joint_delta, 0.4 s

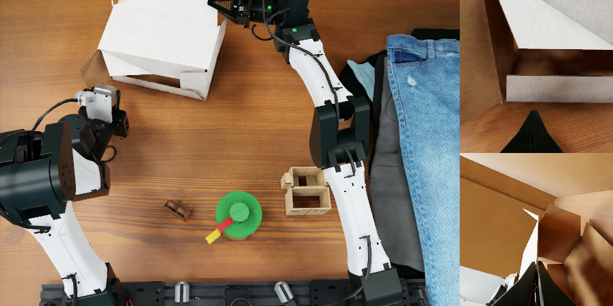R joints 14 169 151 16 -67 67, 620 49 162, 18 98 -2, 35 -9 -93, 3. L joints 11 124 34 73 24 7, 450 271 46, 94 -22 -25, -23 -97 0, 0. Camera 29 35 866, 32 -3 -95, -1 -100 2

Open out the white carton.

R502515528484492498497 L549499526474624539500
